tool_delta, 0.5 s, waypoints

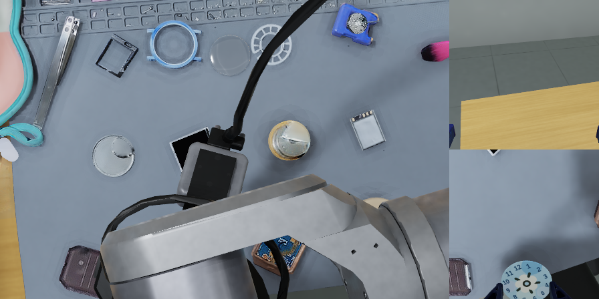R 14 656 -102, 0 100 0, 96 0 -26, 35. L -218 490 229, 13 29 95, 99 -4 -12, 103. Camera 703, 8 100 1, 100 -8 0

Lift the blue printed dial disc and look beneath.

R521500525500500500491
